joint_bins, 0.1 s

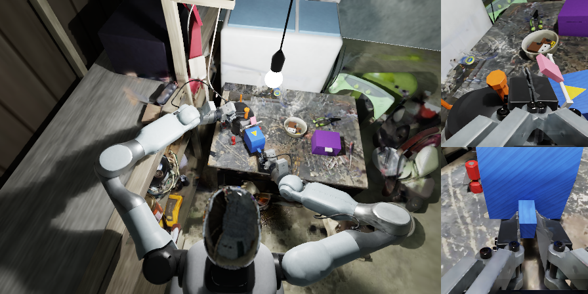R joints 36 22 -86 123 92 -2 32, 558 -148 82, 83 35 -44, 39 -92 0, 14. L joints 121 58 -86 -80 -91 0 25, 661 -62 257, 42 -81 -40, -90 -33 -28, 0. Camera -97 19 1188, 52 2 -85, 3 -100 -1

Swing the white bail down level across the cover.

127 130 129 125 128 127 125 0 128 128 128 129 128 128 128 0
